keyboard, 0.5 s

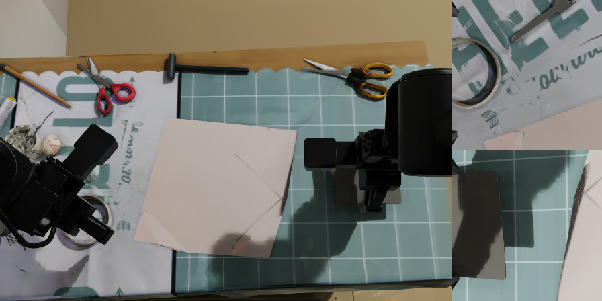R 229 847 189, 0 100 0, 3 0 100, 97. L -264 833 120, 0 100 0, 82 0 -57, 107. Camera 872, -2 96 27, 100 2 0

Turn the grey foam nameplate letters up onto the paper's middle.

R> a7 r13 k4 e4 j4 x4 L> d6 r12 w2 k1 q1 l3
